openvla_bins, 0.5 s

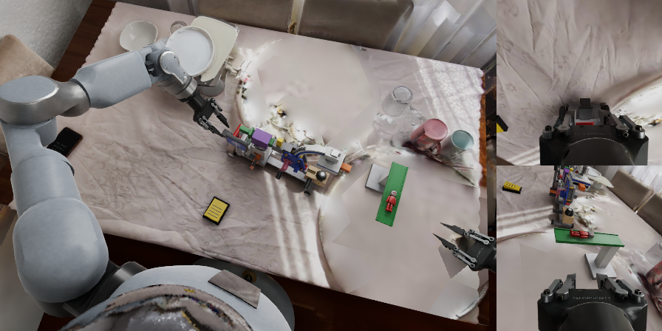R 509 172 850, -53 -39 75, 58 -82 -2, 32. L -81 -116 1065, 54 55 64, 49 -82 29, 38. Camera 1011, 0 -35 -94

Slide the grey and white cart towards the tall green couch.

128 128 128 128 128 128 81 134 134 134 128 128 128 97
